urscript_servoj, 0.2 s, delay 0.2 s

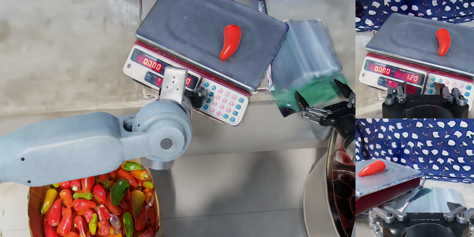R joints -67 79 57 104 4 -23 -39, 539 -347 558, 93 24 -29, 24 -97 -1, 104. L joints -20 -60 63 -111 -119 14 -69, 538 -31 601, 65 -21 -73, -29 -96 1, 58. Camera 127 23 1381, 39 -3 -92, -8 -100 0
servoj([-1.1749, 1.3809, 0.9943, 1.8238, 0.0708, -0.4038, -0.6818]) # right
rq_move(0) # right
servoj([-0.3521, -1.0440, 1.0969, -1.9326, -2.0753, 0.2438, -1.1971]) # left
rq_move(112) # left

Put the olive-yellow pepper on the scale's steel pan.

servoj([-0.2879, -0.9335, 1.1439, -2.0682, -2.0219, 0.1617, -1.2295]) # left
rq_move(113) # left
